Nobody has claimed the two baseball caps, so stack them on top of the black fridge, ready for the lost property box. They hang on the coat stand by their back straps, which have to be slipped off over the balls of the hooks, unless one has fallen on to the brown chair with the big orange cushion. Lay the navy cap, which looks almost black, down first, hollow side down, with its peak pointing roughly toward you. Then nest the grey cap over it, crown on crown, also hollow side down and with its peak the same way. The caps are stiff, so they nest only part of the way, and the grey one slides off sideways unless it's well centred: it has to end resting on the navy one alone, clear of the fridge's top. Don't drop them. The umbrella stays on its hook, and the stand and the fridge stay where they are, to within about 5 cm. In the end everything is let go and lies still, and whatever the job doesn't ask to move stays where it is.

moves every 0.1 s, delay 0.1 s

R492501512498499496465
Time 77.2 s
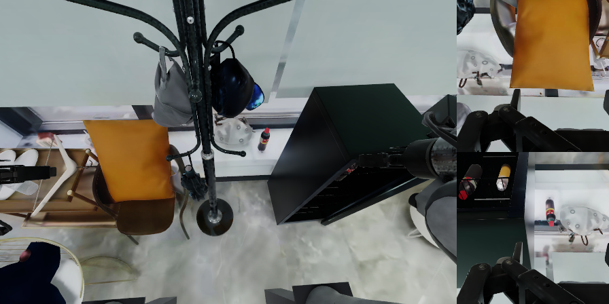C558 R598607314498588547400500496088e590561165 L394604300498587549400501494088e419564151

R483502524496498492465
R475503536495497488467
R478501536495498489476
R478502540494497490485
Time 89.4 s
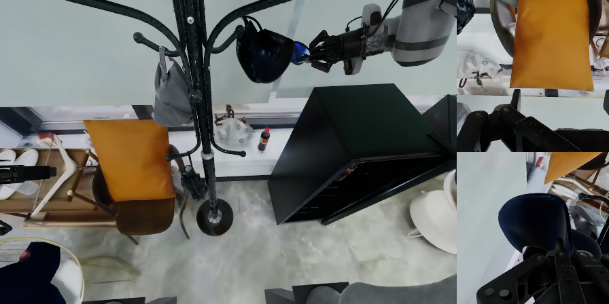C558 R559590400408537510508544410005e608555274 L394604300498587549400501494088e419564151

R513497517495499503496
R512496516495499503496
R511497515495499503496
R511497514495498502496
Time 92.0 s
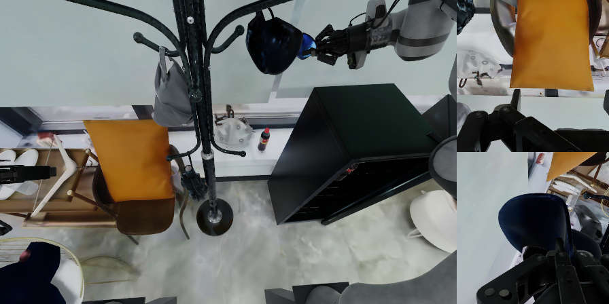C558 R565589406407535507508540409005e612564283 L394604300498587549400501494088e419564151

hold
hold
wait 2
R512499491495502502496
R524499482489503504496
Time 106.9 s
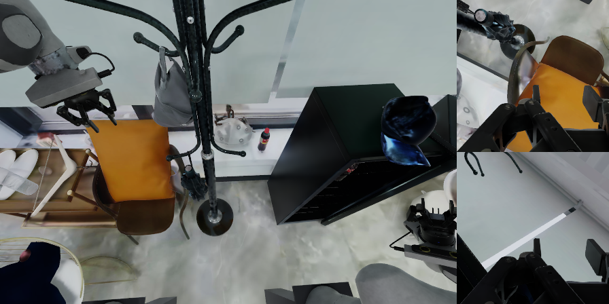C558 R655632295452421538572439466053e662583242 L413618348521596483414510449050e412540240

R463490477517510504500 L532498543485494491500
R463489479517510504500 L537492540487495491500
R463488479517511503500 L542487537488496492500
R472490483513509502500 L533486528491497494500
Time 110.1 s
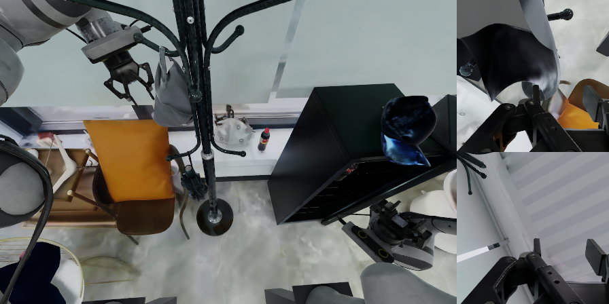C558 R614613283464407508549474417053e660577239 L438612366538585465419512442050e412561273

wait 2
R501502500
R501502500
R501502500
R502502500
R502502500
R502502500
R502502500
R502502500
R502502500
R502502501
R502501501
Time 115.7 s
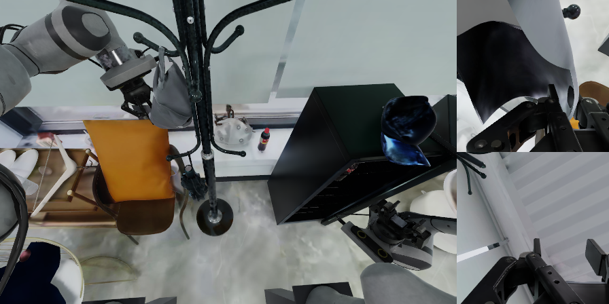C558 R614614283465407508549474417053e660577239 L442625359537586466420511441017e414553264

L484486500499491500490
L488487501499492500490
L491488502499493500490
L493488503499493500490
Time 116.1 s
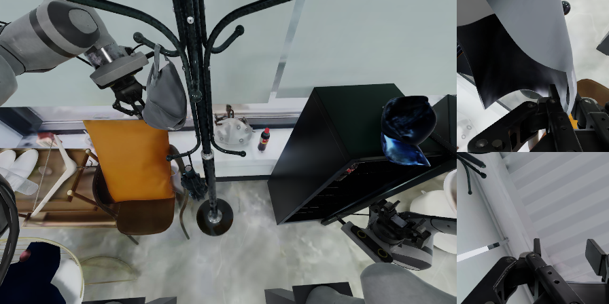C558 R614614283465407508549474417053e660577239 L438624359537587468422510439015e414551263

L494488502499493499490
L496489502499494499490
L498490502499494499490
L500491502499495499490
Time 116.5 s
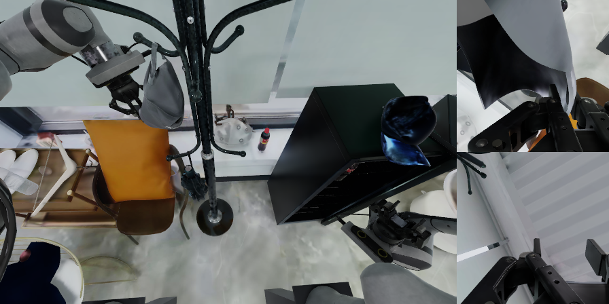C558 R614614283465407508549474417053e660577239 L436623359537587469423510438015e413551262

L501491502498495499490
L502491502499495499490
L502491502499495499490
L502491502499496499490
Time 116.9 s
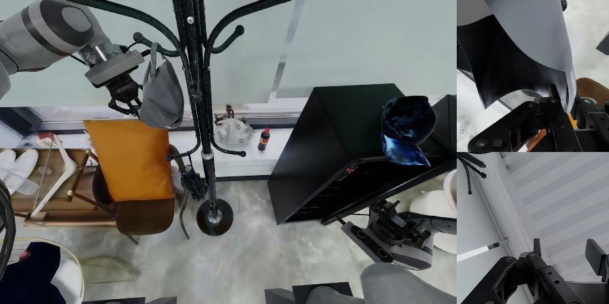C558 R614614283465407508549474417053e660577239 L435623359537587469423510436015e413551262

L503492501499497499490
L505494501499498498490
L505496501
L504498502
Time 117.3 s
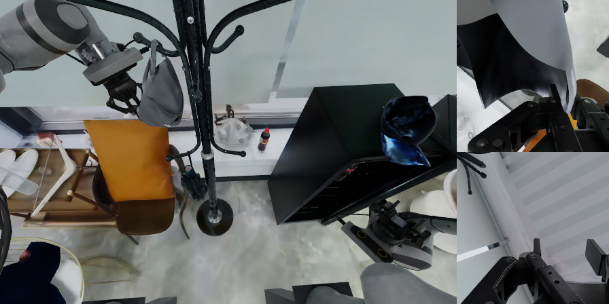C558 R614614283465407508549474417053e660577239 L436621359538587469425510434015e413551262

L502499502
L501499502
L500500502
L500501502
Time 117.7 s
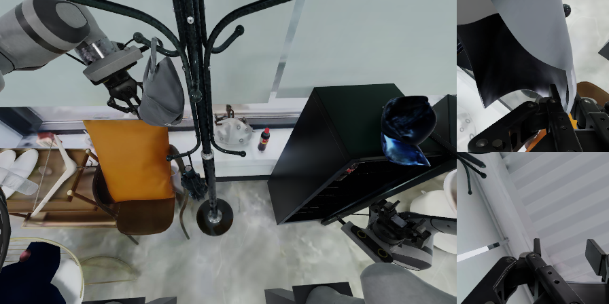C558 R614614283465407508549474417053e660577239 L436620359539587469426510434015e412551262

L500502502
L500502502
L500502502
L500502502
L499502502
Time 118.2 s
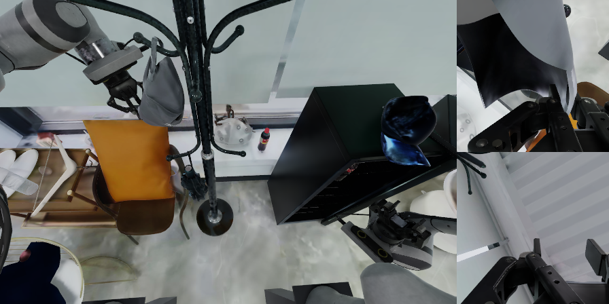C558 R614614283465407508549474417053e660577239 L436620359539587469426510434015e412551262

L499502501
L499501501
hold
hold
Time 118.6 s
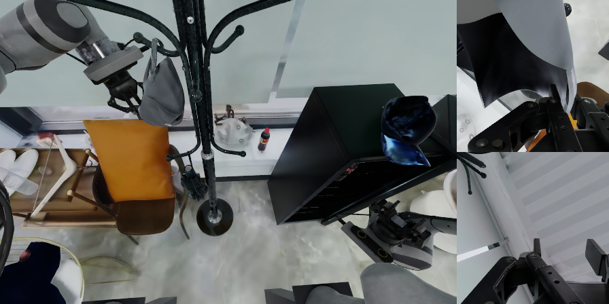C558 R614614283465407508549474417053e660577239 L436621360539587469426510434015e412551262

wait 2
L501499500502495499490
L502499501504490497490
L502499502506485496490
L501499498507481495490
L500498494507479495490
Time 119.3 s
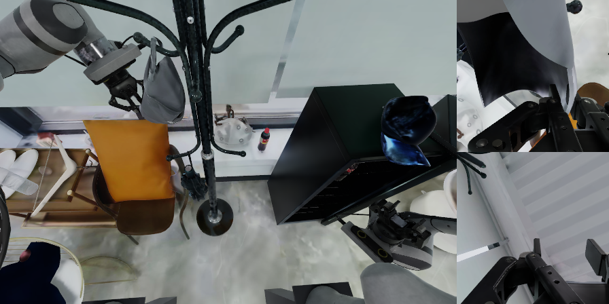C558 R614614283465407508549474417053e660577239 L437621363546586476432517429015e412550260

L499497490507478495490
L499498487505483498490
L499499486503488499490
L500500486501492501490
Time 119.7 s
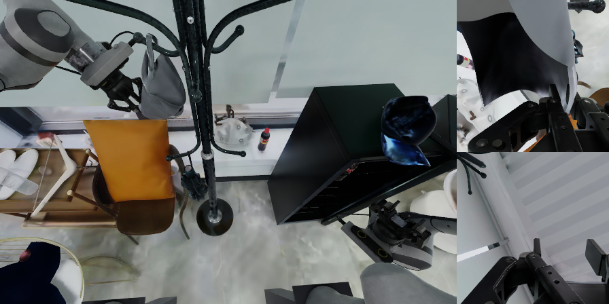C558 R614614283465407508549474417053e660577239 L437620363552584488444523421015e411546254

L500501489501494501490
L500502491501495501490
L500501493501496501490
L500501492500497501490
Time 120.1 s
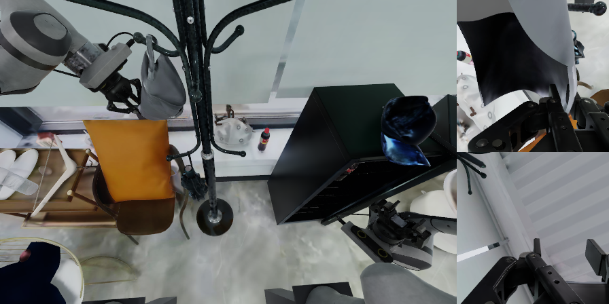C558 R614614283465407508549474417053e660577239 L436619362553584490446524419015e412544251

L501502492
L501503495
L501504497
L501503500
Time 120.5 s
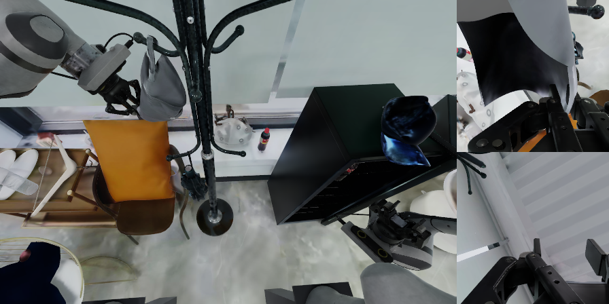C558 R614614283465407508549474417053e660577239 L437619360552585491448523418015e412543248

L500502501
L500500502
L500500503
L500500503
L500500503
L500500503
L500500503
L500500503
L500500503
L500500503
L500500502
hold
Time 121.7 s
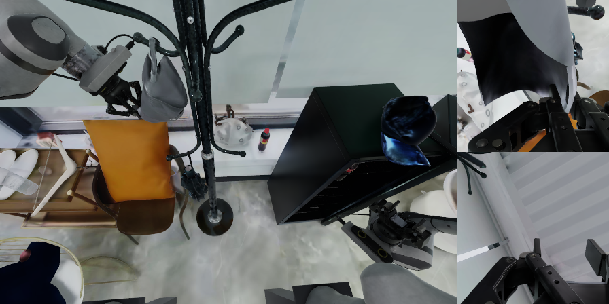C558 R614614283465407508549474417053e660577239 L437620360552585491448523418015e412543248

hold
hold
hold
hold
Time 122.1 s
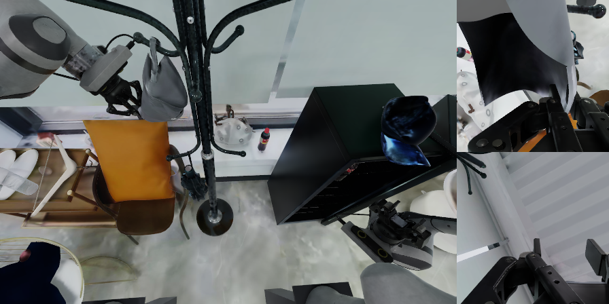C558 R614614283465407508549474417053e660577239 L437620360552585491448523418015e412543249

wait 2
L495497501
L491495502
L489494503
L490496502
L490496501
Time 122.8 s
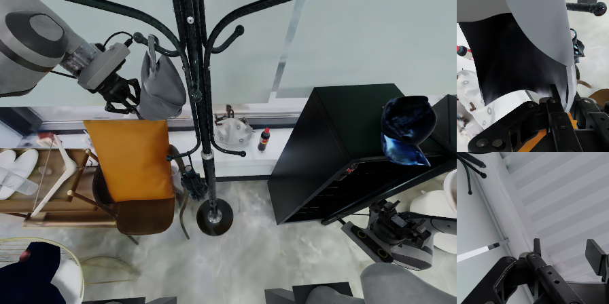C558 R614614283465407508549474417053e660577239 L435618362552585492448524418015e412543249

L490497501
L489496501
L488496501
L488496501
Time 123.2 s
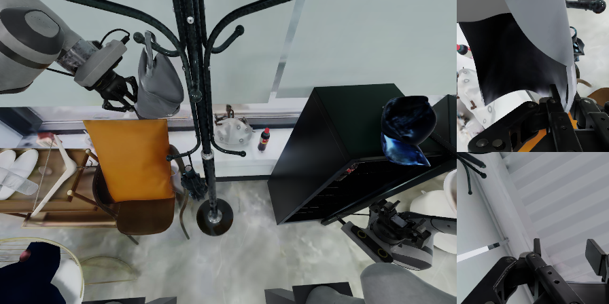C558 R614614283465407508549474417053e660577239 L434617363552585492448524418015e411544250

L491498500
L493499499
L494500498
L495501498
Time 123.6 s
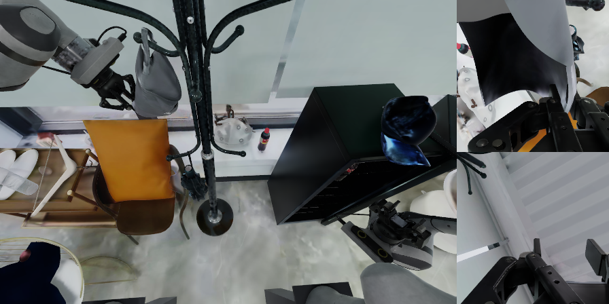C558 R614614283465407508549474417053e660577239 L432617363552585492449524418015e411544251

L495501497
L495501498
L496500498
L498500499
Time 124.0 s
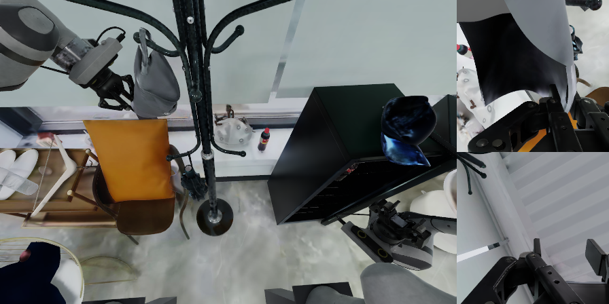C558 R614614283465407508549474417053e660577239 L431617363553585491448524418015e411544251

hold
hold
hold
hold
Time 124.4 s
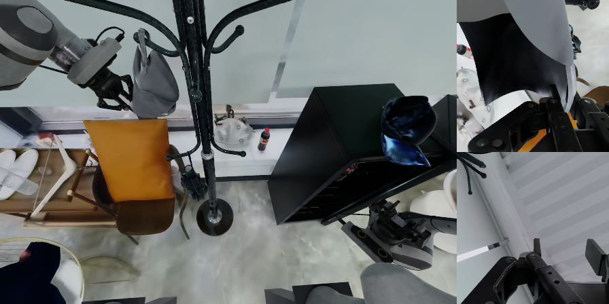C558 R614614283465407508549474417053e660577239 L431617363552585491447523418015e411544251

hold
hold
hold
L494497503
L487494506
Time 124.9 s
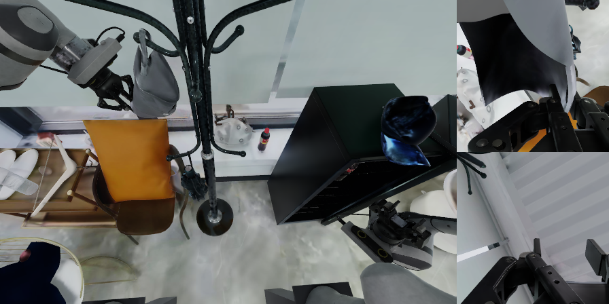C558 R614614283465407508549474417053e660577239 L431617363552585491447523418015e410544251

L481491507
L478490508
L477490509
L477490509
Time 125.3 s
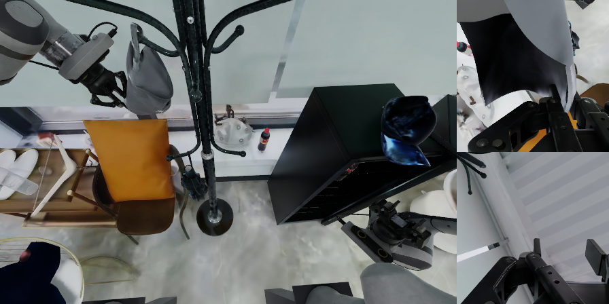C558 R614614283465407508549474417053e660577239 L425614364552585491448523418015e409545253

L478491508
L481491508
L484491506
L490494505
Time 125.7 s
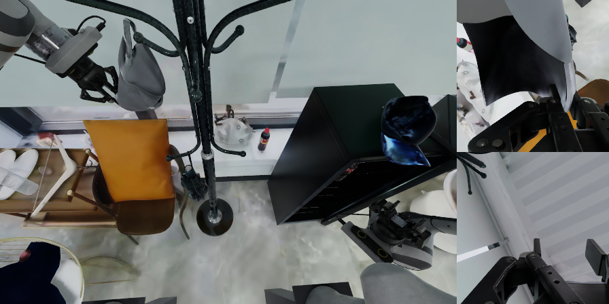C558 R614614283465407508549474417053e660577239 L419611366552585491448523418015e407547255

L492495504
L493496503
L492496503
L490496503
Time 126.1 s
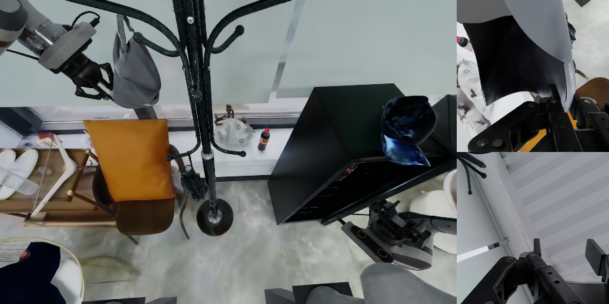C558 R614614283465407508549474417053e660577239 L417610367552585491448523418015e406548257

L490496503
L492497502
L495498502
L497499501
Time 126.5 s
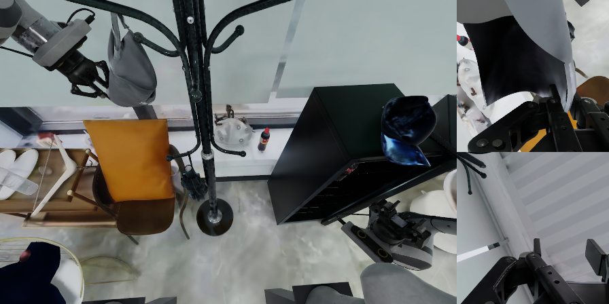C558 R614614283465407508549474417053e660577239 L415609368552585491448523418015e405549258

hold
hold
hold
hold
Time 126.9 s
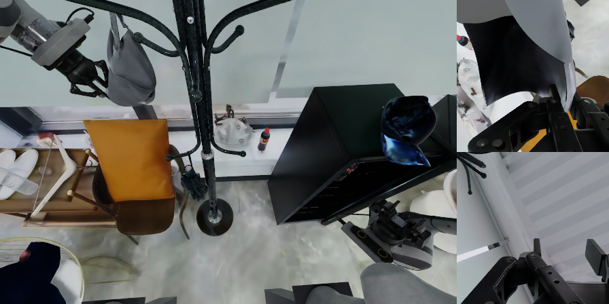C558 R614614283465407508549474417053e660577239 L414609368552585491448523418015e405549258

hold
hold
L503500501
L503500500
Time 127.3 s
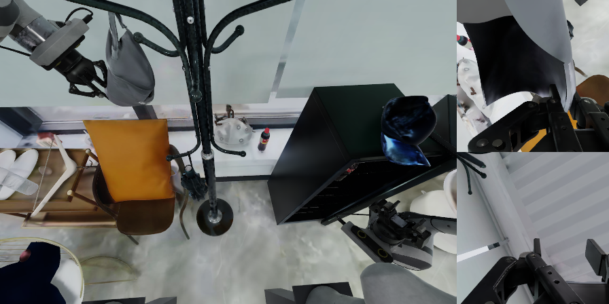C558 R614614283465407508549474417053e660577239 L414609368552585490447523418015e405549258

hold
hold
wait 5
L488503492
L476506484
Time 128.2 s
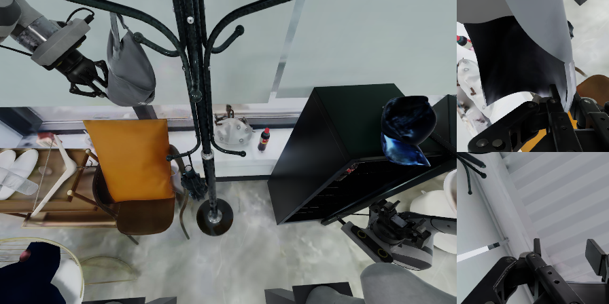C558 R614614283465407508549474417053e660577239 L414609368552585490447523418015e405549258

L473507481
L476510469498501499490
L483511457497503499490
L490510455496503500490
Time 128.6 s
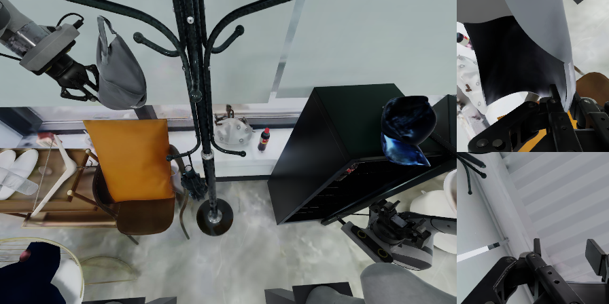C558 R614614283465407508549474417053e660577239 L406612363552584489447522418015e404548257

L498510449495504501490
L504511445494505501490
L508513441493505501490
L508510450495504501490
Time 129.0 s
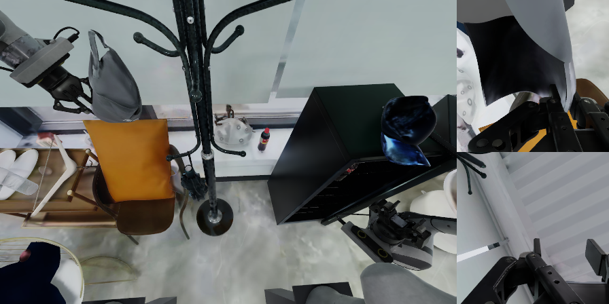C558 R614614283465407508549474417053e660577239 L405615352552583482444517419015e405545252

L510511450495504501490
L512511448495505501490
L513513443494506501490
L511511452495505501490
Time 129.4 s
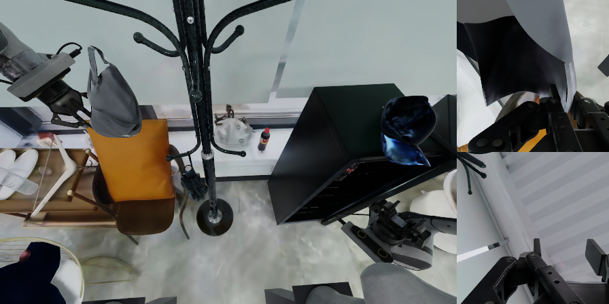C558 R614614283465407508549474417053e660577239 L407619340551582475441512420015e406542246

L513511451495505501490
L514511449495505501490
L516512444494505501490
L513509453495504501490
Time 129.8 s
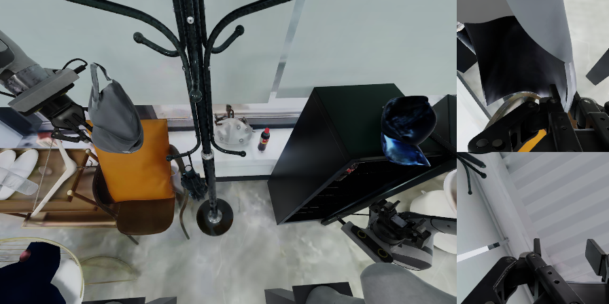C558 R614614283465407508549474417053e660577239 L410622329551580467438507422015e407540241

L515509452495504501490
L517510451495505500490
L520511447494505500490
L517509455496504501490
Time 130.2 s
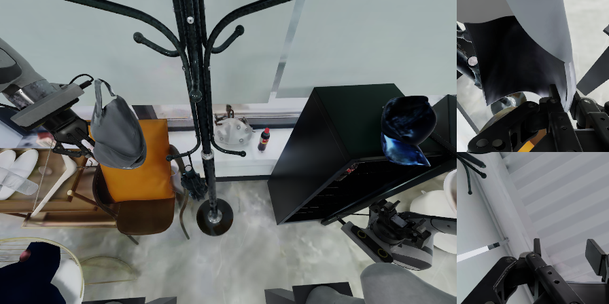C558 R614614283465407508549474417053e660577239 L415625318551577461436503423015e409538235

L521509456496504501490
L525510456496504501490
L530511454495504500490
L525509462496503501490
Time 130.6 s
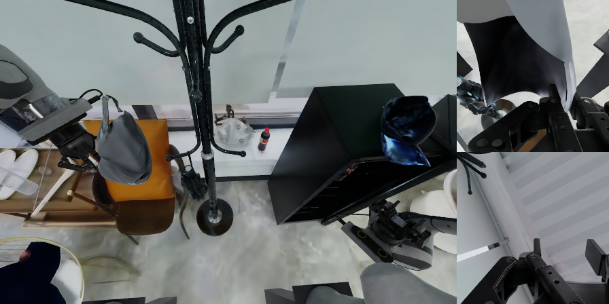C558 R614614283465407508549474417053e660577239 L421628308550573454433500426015e410537231

L530508466497502501490
L536507470497500500490
L544507470497499500490
L538506476
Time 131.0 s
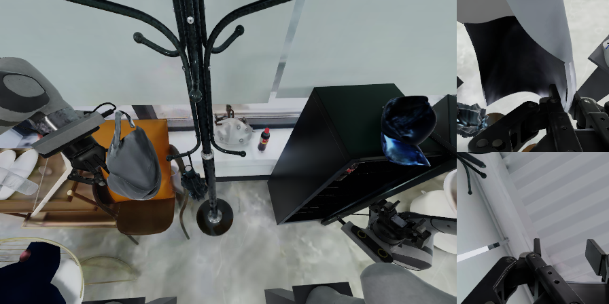C558 R614614283465407508549474417053e660577239 L429630300550570449430498429015e412536227

L539506479499498500490
L542506482499497500490
L547506482499496499490
L539506485499496500490
